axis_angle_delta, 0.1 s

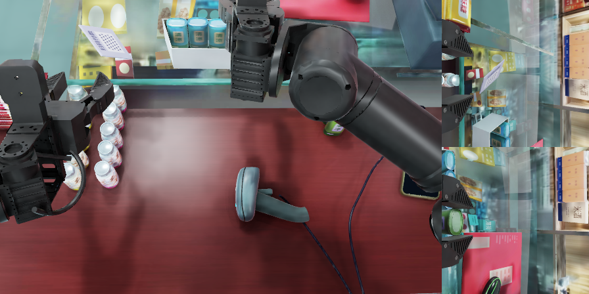R 654 -64 262, 82 -1 -57, -2 -100 0, 39. L 518 209 230, 82 0 -57, 0 -100 0, 56. Camera 149 2 868, 37 -3 -93, -1 -100 2

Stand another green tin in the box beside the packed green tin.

right position: 0.1 0.1 -0.6; rotation: 0.94 -0.31 -0.17 0.1; gripper: 2.9
left position: 0.0 0.0 0.0; gripper: 5.6
